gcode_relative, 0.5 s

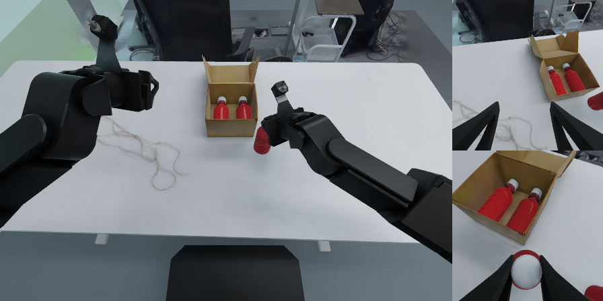R 563 -87 133, 67 32 -67, 43 -90 0, 29. L 551 208 284, 79 -17 -58, -21 -98 1, 60. Base. Camera 219 23 580, 50 2 -87, 0 -100 -2

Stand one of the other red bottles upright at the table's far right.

T1 G91 G1 X0.2 Y1.7 Z23.5 A-0.6 B1.5 C-0.2 S0.0
T2 G91 G1 X0.0 Y0.0 Z0.0 A0.0 B0.0 C0.0 S61.3
